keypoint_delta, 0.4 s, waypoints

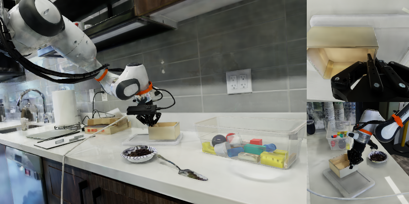R -26 196 998, 13 90 41, -95 0 30, 6. Camera 266, -1 6 100, 100 9 0

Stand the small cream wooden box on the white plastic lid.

R503507506495499504506499501
